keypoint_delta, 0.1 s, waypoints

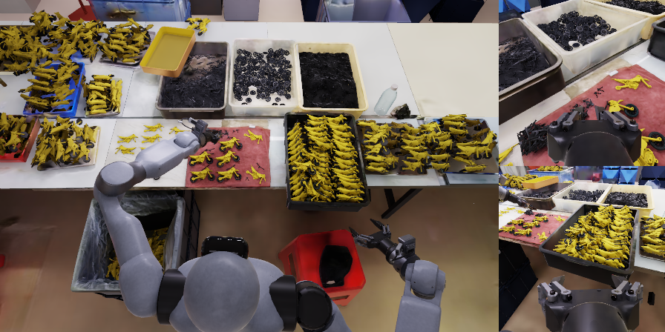R 421 1068 365, -28 59 75, 94 1 34, 90. L -131 1197 865, 38 66 65, 83 8 -56, 24. Camera 1274, 1 87 49, 100 -1 0

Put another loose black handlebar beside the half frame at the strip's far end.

L405505480505508485500507493
